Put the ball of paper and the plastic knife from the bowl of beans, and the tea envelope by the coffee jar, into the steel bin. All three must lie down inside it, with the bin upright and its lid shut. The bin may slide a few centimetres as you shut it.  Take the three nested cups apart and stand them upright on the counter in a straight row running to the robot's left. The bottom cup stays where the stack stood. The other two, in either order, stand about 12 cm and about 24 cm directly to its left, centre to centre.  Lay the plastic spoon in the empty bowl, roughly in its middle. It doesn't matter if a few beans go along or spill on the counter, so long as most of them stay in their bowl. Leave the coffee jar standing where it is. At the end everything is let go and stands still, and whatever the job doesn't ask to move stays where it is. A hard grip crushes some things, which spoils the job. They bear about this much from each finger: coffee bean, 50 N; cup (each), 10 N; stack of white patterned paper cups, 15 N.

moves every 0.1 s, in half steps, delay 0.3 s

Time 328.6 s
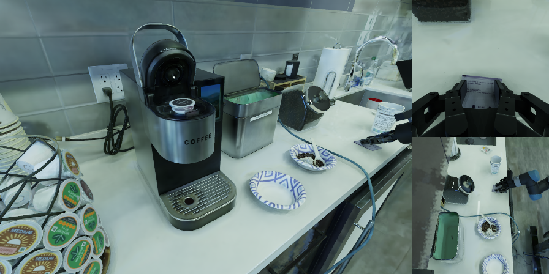C529 R667604430464563569588499547041

R518506468498488499500
R518506468498488499500
R516506469496490499500
R515506471496490501500
R515506471496492501500
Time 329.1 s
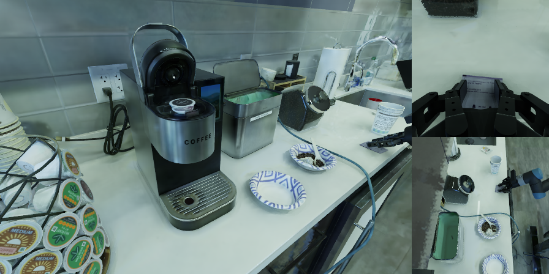C529 R670604425459563566585499553041

R514506474498492501500
R512506476498492501500
R512506476498494501500
R511506478498494501500
R509506481496494501500
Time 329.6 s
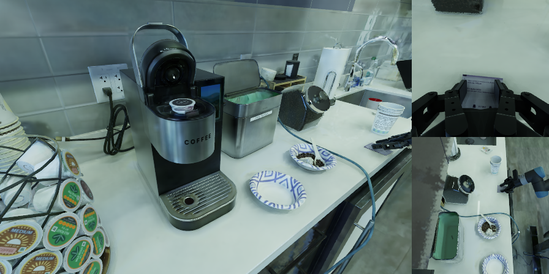C529 R672604421456563564582499558041

R509506481
R508506483
R508506483498496501500
R506506484
R507506486
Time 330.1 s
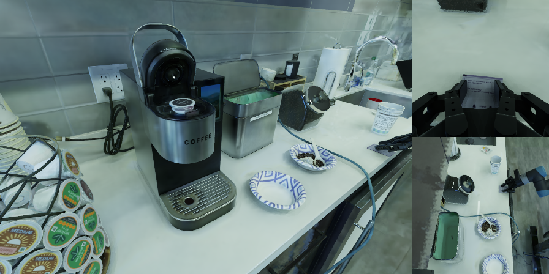C529 R673604419453563562579499561041

R507506486498498501500
R507506486
R507506486496498501500
R507506486496496501500
R507506486
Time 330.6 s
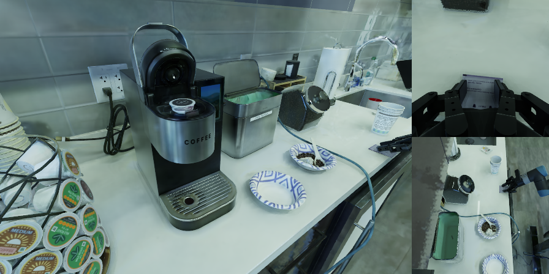C529 R674604418452563561578499562041

R507506486
R507506486
R507506486498498499500
R507506486
R505506488
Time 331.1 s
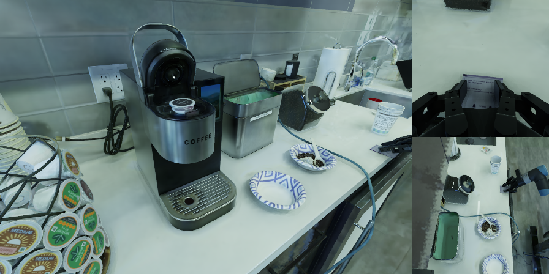C529 R674604417451563560577499564041

R504506491
R504506491
R504506491
R502506493
R502506493
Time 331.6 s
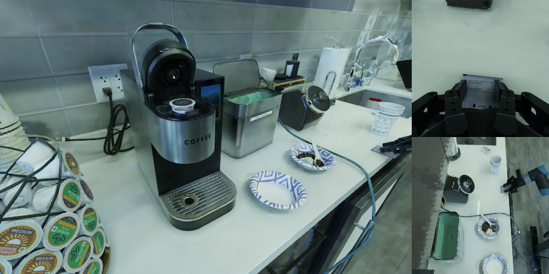C529 R675604416451563560576499565041

R502506493
R502506493
R502506493
R502506493
R502506493
R502506493
R502506493
R505506488
R508506483
R511506480
R513506478
R511506480
R508506483
R505498488
R504488491
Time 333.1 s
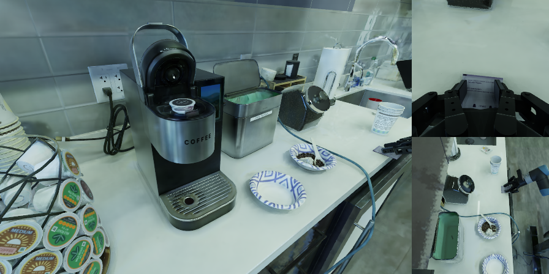C529 R676604415451563560576498565041

R507484488496502501540
R511482487498502501540
R512484484498504501540
R514490484500504500540
R514494484500504500534
